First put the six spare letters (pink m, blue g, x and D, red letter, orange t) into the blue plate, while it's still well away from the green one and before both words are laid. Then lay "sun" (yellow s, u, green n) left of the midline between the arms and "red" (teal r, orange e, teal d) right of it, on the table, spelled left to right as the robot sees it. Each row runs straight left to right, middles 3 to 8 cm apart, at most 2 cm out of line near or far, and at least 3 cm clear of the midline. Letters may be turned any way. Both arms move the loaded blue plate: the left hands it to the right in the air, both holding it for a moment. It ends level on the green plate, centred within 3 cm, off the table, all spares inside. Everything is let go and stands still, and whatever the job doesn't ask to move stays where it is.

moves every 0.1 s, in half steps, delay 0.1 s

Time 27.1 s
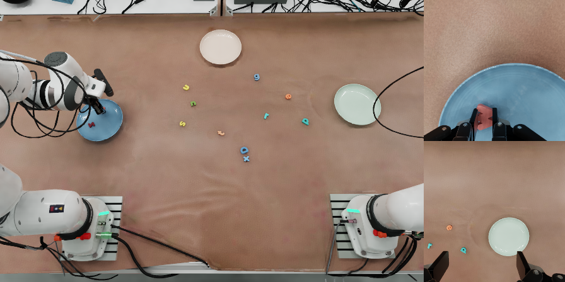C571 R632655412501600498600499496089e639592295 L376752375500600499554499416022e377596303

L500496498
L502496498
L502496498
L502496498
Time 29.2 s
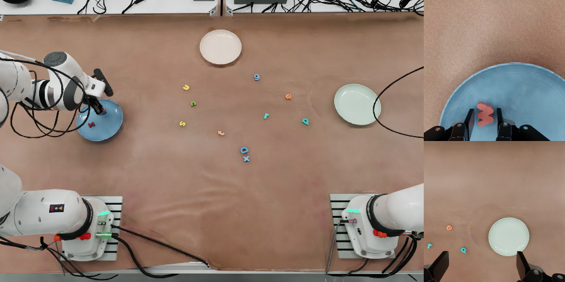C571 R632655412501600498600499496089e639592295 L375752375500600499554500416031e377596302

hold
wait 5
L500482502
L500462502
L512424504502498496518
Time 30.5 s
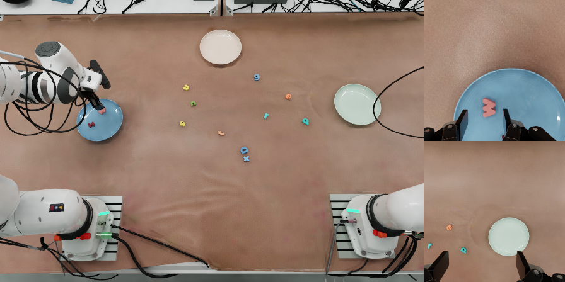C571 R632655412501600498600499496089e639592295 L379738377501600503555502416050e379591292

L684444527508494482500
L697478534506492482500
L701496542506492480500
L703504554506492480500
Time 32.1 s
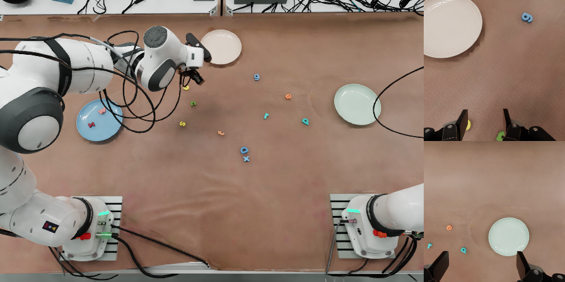C571 R632655412501600498600499496089e639592295 L490725399530592525562501421050e406605307

L705532572510492486500
L705534570510492486500
L707536570510492486500
L707542568510494486500
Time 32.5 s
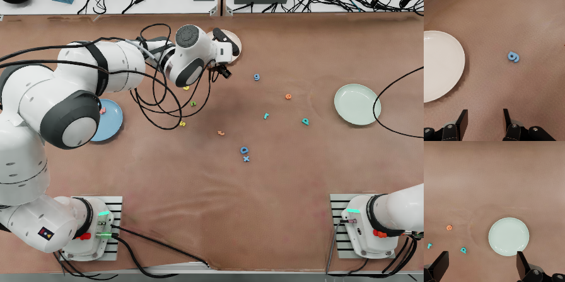C571 R632655412501600498600499496089e639592295 L517724406537588531564500423050e418618313

L703550566510494488500
L679568559510494490500
L655584551508496494500
L609590536506498496500
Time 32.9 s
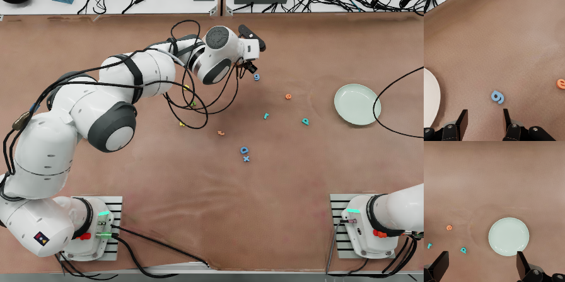C571 R632655412501600498600499496089e639592295 L541728413541584535566499425050e430635317

L572586525
L542566517
L526544508
L520526502
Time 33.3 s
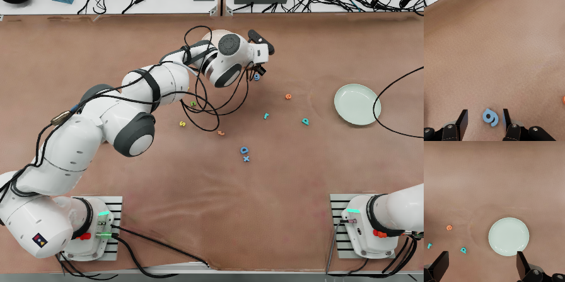C571 R632655412501600498600499496089e639592295 L548736416543583536566499425050e435650318

L518520496
L516522492
L516522492
L516516496
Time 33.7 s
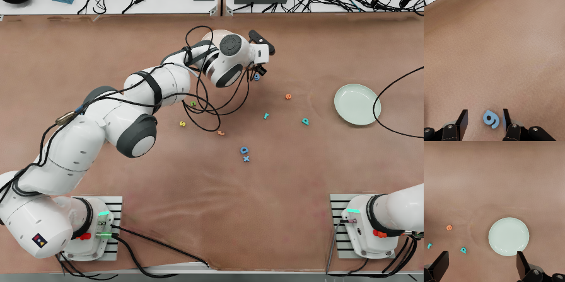C571 R632655412501600498600499496089e639592295 L549738416541584536566500425050e436653318

L512506500
L504498504
L498494506
L494492504
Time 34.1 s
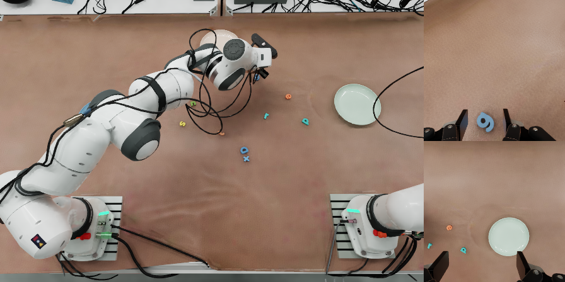C571 R632655412501600498600499496089e639592295 L551739416542583537566500425050e438656318

L494494502
L496498498
L496500498
L496498498
L496498498
L496498498
L498498496
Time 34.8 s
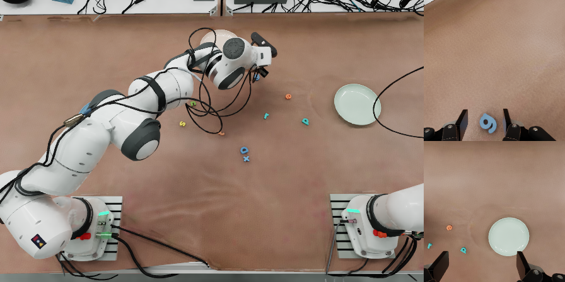C571 R632655412501600498600499496089e639592295 L550739417541583537566500425050e438656318

L498498494
L500498494
L500500494
L498502494
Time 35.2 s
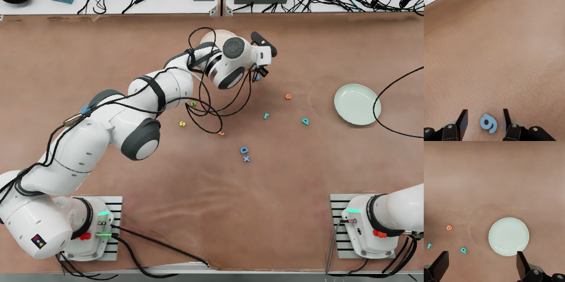C571 R632655412501600498600499496089e639592295 L550738417542583537566500425050e438656318

L498502496
L498502496
hold
hold
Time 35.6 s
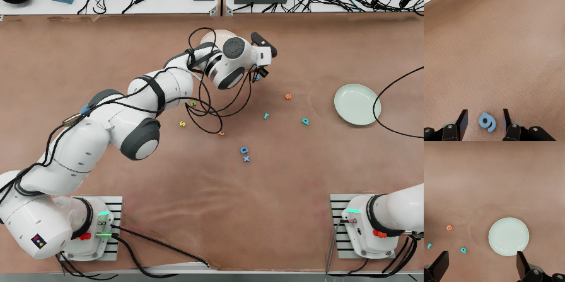C571 R632655412501600498600499496089e639592295 L550739416541583537566500425050e437655318

hold
hold
hold
hold
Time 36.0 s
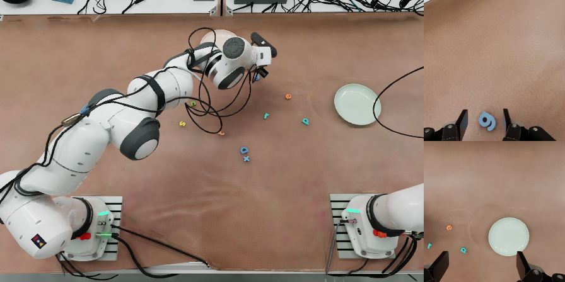C571 R632655412501600498600499496089e639592295 L550739416541584536566500425050e437655318

L500518502
L500534502502502500500
L502552504
L504562506
L508562508
L510556512506502498500
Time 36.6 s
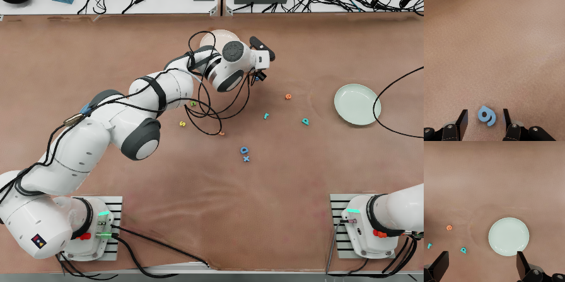C571 R632655412501600498600499496089e639592295 L548746414540585535566500425050e438657318

L514542514506502498500
L516530516506502498500
L516520516506502496500
L516516516506502496500
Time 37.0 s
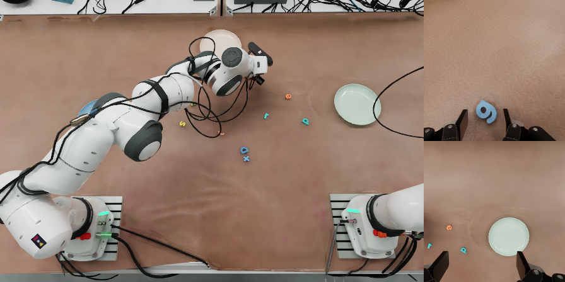C571 R632655412501600498600499496089e639592295 L548751414540585535566500425050e438661318

L516512514506502498500
L516508514506502498500
L516506512506502498500
L514506510506502498500
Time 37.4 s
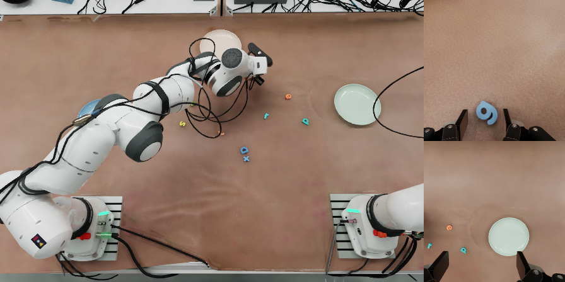C571 R632655412501600498600499496089e639592295 L548752415540585535566500425050e438663318

L514506510506504498500
L514502510506502498500
L516490512506502496500
L514486510
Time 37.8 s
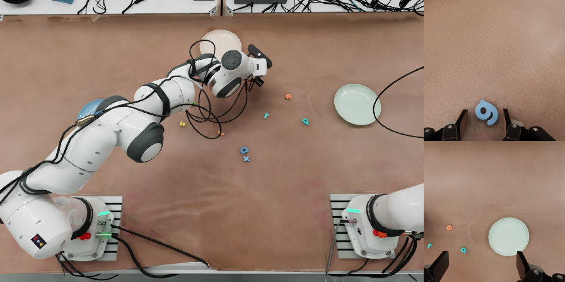C571 R632655412501600498600499496089e639592295 L549755415540584536566501425050e438666318

L510486508
L506486506
L502488506
L500490504
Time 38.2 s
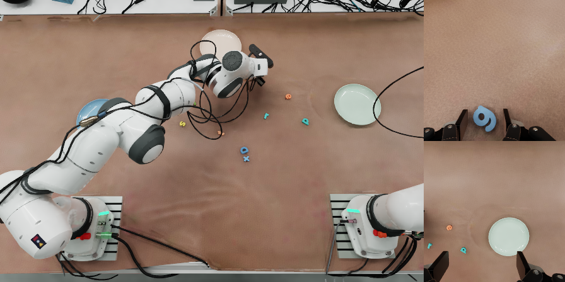C571 R632655412501600498600499496089e639592295 L550754416541583537565501424050e438668318

L498494502
L498496500
hold
hold
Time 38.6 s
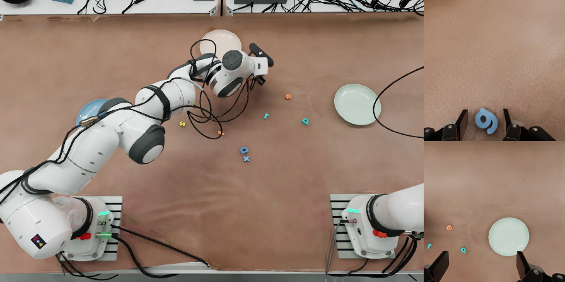C571 R632655412501600498600499496089e639592295 L550753416542583537565502424050e438668318

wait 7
L498502496
L496502496
L496502496
L496504496
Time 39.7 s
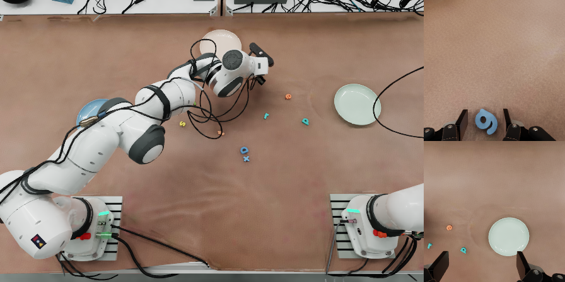C571 R632655412501600498600499496089e639592295 L550753417542583537565502424050e438667318

L498504498
L498502498498500500460
L500500500500500500460
L500500500500500500460
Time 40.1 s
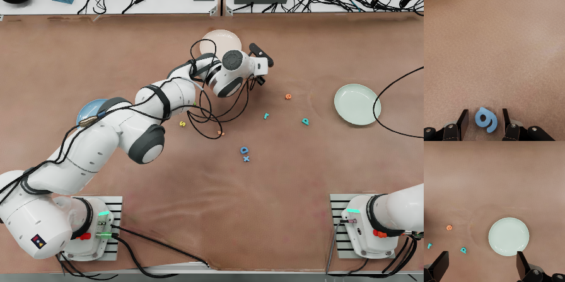C571 R632655412501600498600499496089e639592295 L550753416541583537565502424031e438667318

L500500500500500500469
L500500500500500500471
L500500500500500500471
L500500500500500500471
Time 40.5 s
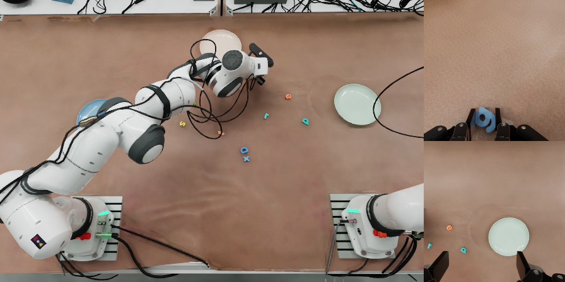C571 R632655412501600498600499496089e639592295 L550753416541583537565502424029e438665318

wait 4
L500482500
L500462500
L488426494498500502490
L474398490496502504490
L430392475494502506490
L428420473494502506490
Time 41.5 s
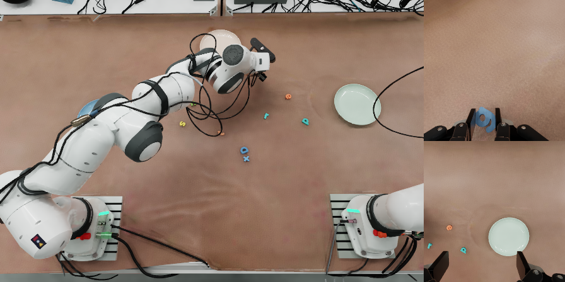C571 R632655412501600498600499496089e639592295 L549741417541583538565502424025e437655318

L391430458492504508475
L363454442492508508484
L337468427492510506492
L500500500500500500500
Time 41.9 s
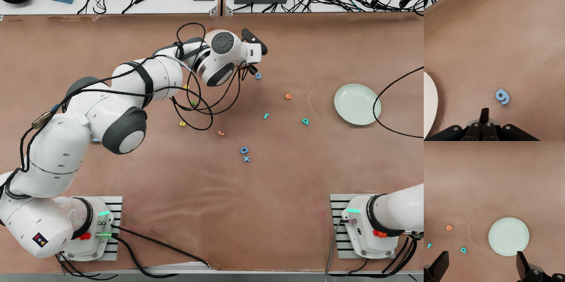C571 R632655412501600498600499496089e639592295 L535733414538585536565503424000e432638317

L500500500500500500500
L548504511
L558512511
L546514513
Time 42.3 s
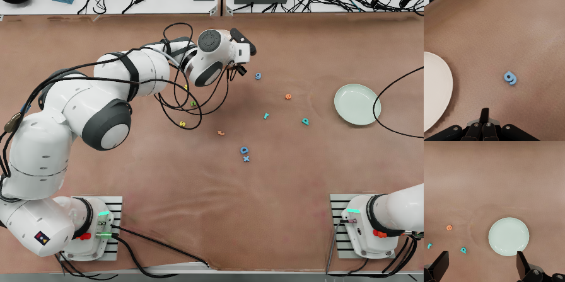C571 R632655412501600498600499496089e639592295 L528731411536586535564504423000e427629316

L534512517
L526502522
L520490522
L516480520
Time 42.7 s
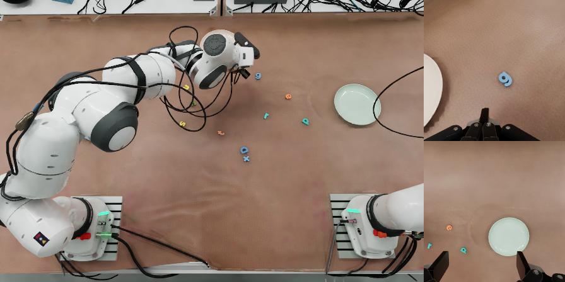C571 R632655412501600498600499496089e639592295 L531735412536587534564503424000e429633317

L510476514
L504482506
L500490500
L496498496
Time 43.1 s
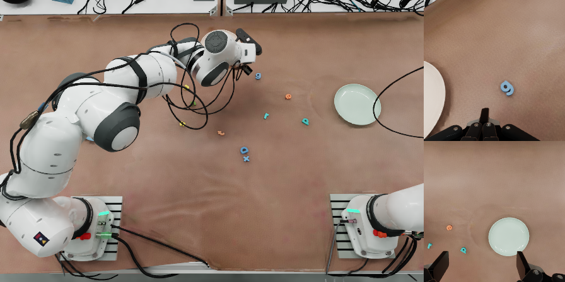C571 R632655412501600498600499496089e639592295 L533732414538586536565503424000e430634317

L496500494
L494502494
R486512502500500500460 L488500474500500502536
R474526502500500500460 L483500454500500502536
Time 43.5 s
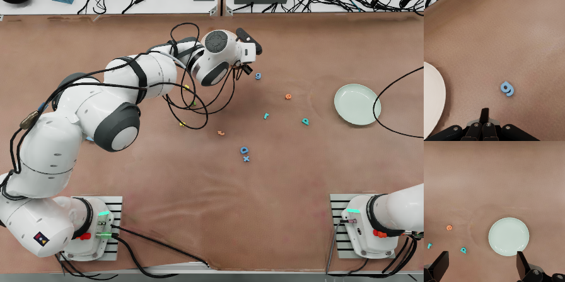C571 R632655412501600498600499496089e639592295 L533732414538586536565503424001e429634317

R444552505500500500460 L469500417498520510534
R420576507500502500474 L458494387498538518521
R394604506500504500490 L446488363495556528507
R380620506 L437484349491568534500
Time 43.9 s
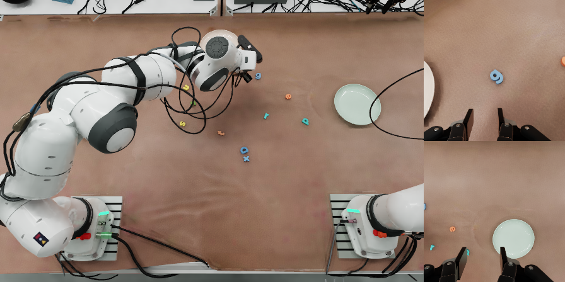C571 R625661413501600498600499497046e638593296 L532734405536588531558505419035e428629315

R372628506500506500500 L429484345491574538500
R372630506502506500500 L427484345491578538500
R374628508502506498500 L429488347491580538500
R376626508502506498500 L431492347491580536500
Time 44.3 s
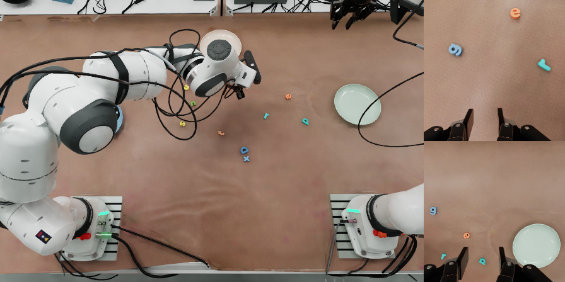C571 R605679414500600498600500495045e634595300 L525733384527595516525509404035e423619311

R378626508502506498500 L435498349491580536500
R380626512502506496500 L435504353491578536500
R380626512502506496500 L438520365493572532500
R380626514502506496500 L444532377493564528500
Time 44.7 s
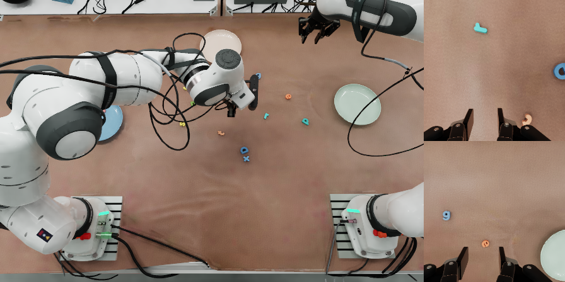C571 R586698414499600498600501493045e628600307 L517734362511599503486505401035e420612307

R378624518 L458542415496546518500
R376624524 L471548447498528510500
R379626528502504498500 L482532476498516502500
R383632528504506498500 L492518490500510500500
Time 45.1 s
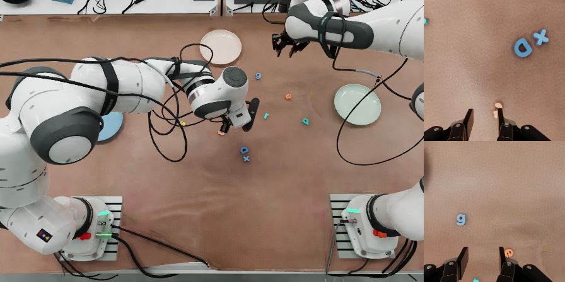C571 R565718414499600498600500491045e619610316 L511741349500600499466499406035e420611305

R405626528504506498500 L498510498500510496500
R424618527 L502504500500508496500
R454592523 L502504500500508496500
R476568522 L502504500500508496500
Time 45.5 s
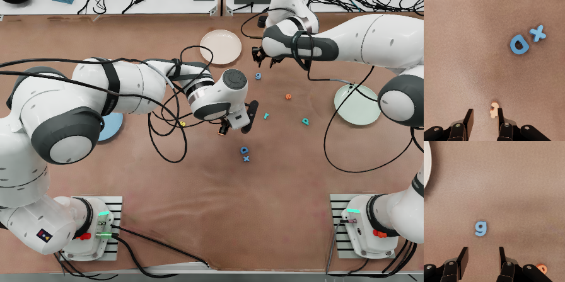C571 R553735415499600499599501490045e612620322 L511741348500600499466499406035e420611306

R492536520 L500504500500506496500
R500514516 L498504500
R500502514
R502498512
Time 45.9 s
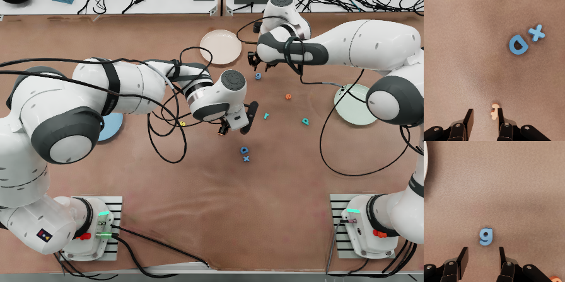C571 R551742417499600499599501490045e610625325 L511742348501600499463500407035e420611306

R502500510
R504502508 L502496498
R502502506 L502496498
R502504504 L502496498
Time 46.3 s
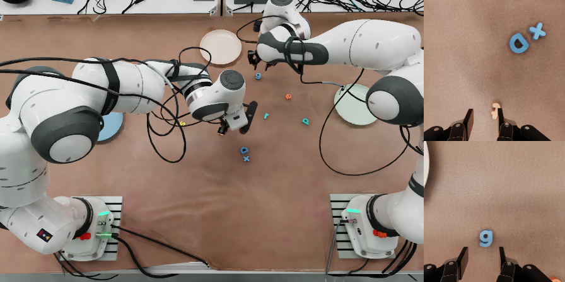C571 R551741418500600500599500489045e610625325 L511742349501600499463500407035e420611306

R500504502 L502496498
L502496498
hold
hold
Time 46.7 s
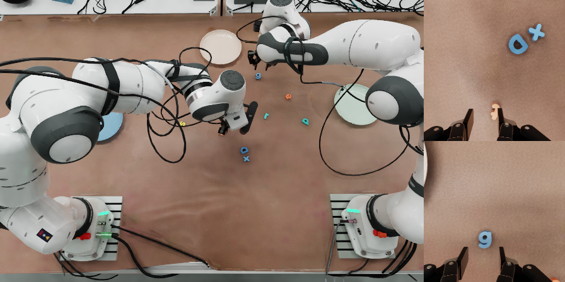C571 R551742418500600500599500489045e610626325 L511742348502600499462500407035e420611306

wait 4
R500516500 L488514496
R500532498 L476530494502498504500
R498550500 L468546491
R498562500 L464556491
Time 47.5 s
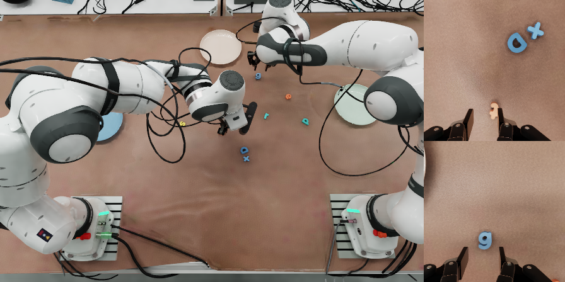C571 R551743418500600500599500489045e610627326 L510743348501600499462499407035e419611306

R498560502 L472556493
R498552502 L480554498
R498536504 L490546500
R498526504 L498540502
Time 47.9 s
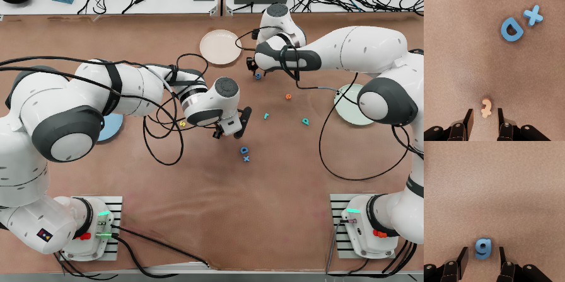C571 R551753417501600499599499489045e608631328 L505750347500600499462499407035e420612307

R498516504 L502534504
R498512504 L502532504
R498508504 L502526504
R498504504 L504522504
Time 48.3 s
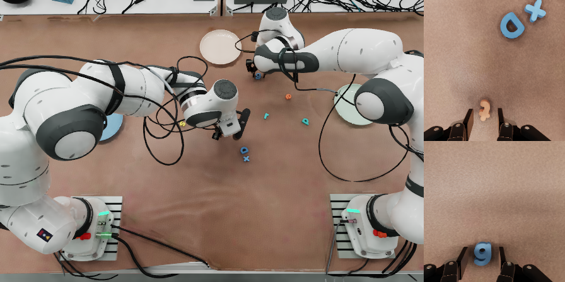C571 R551755417501600499599499489045e608633328 L505752346500600499462499407035e420613308

R498502504 L504518504
L504518504
L504518504
L504518504
L504516502
